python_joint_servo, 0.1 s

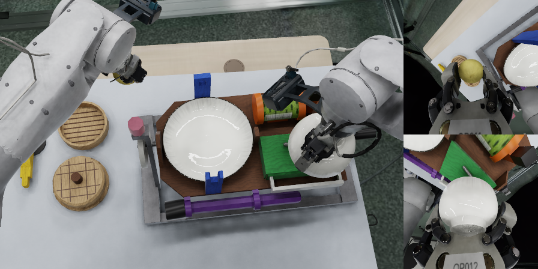R joints 28 -51 -26 -99 21 14 83, 407 -171 232, 0 0 -100, 65 -76 0, 119. L joints 5 -61 -9 -68 11 2 -77, 587 173 226, 30 -6 -95, -56 -82 -12, 49. Camera 129 62 1014, 37 -3 -93, -7 -100 0
right.servo_j([0.482, -0.897, -0.462, -1.720, 0.363, 0.244, 1.454])
right.gripper.move(0.119)
left.servo_j([0.087, -1.065, -0.150, -1.186, 0.185, 0.028, -1.350])
left.gripper.move(0.049)

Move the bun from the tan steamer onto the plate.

right.gripper.move(0.078)
left.servo_j([0.081, -1.067, -0.162, -1.295, 0.178, 0.095, -1.351])
left.gripper.move(0.008)
